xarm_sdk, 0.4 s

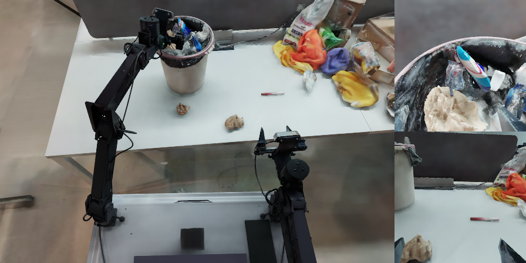R 249 -296 174, 100 5 0, 5 -100 0, 88. L 644 77 271, 88 -31 -37, -33 -94 0, 85. Camera -139 -16 867, 49 -1 -87, -2 -100 0
right.set_servo_cartesian([249.0, -295.5, 173.6, -175.7, -89.9, -1.4])
right.set_gripper_position(850)
left.set_servo_cartesian([644.4, 77.0, 270.5, -179.8, -68.1, -19.6])
left.set_gripper_position(820)

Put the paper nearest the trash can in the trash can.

right.set_servo_cartesian([249.0, -295.5, 173.6, -174.6, -89.9, -2.5])
left.set_servo_cartesian([584.8, 78.0, 303.3, -179.6, -68.8, -19.7])
left.set_gripper_position(825)
